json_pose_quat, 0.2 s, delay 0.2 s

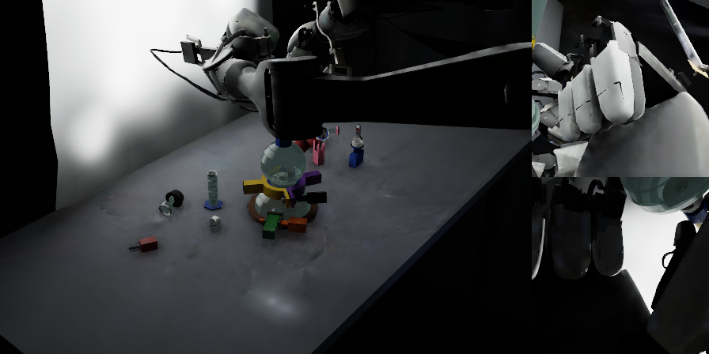R 516 -9 202, 50 70 -52, -58 71 40, 62, tips 42 117 70, 45 30 77, 27 74 5, 40 74 -9, 51 73 -27. L 587 27 233, 5 -50 -86, 31 -81 49, 17, tips 36 -94 67, 35 -50 69, 12 -75 5, 24 -76 -10, 38 -77 -26. Camera -248 942 737, 56 -66 -51, -76 -65 0
{"right": {"position": [0.516, -0.009, 0.202], "rotation": [0.371, -0.201, 0.847, 0.323], "gripper": 0.062, "thumb": [0.042, 0.117, 0.070], "index": [0.045, 0.030, 0.077], "middle": [0.027, 0.074, 0.005], "ring": [0.040, 0.074, -0.009], "little": [0.051, 0.073, -0.027]}, "left": {"position": [0.587, 0.027, 0.233], "rotation": [0.261, 0.952, 0.158, -0.017], "gripper": 0.017, "thumb": [0.036, -0.094, 0.067], "index": [0.035, -0.050, 0.069], "middle": [0.012, -0.075, 0.005], "ring": [0.024, -0.076, -0.010], "little": [0.038, -0.077, -0.026]}}

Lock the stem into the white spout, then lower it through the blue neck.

{"right": {"position": [0.517, -0.011, 0.202], "rotation": [0.374, -0.201, 0.844, 0.328], "gripper": 0.018}, "left": {"position": [0.579, 0.023, 0.231], "rotation": [0.269, 0.951, 0.149, -0.020], "gripper": 0.000}}
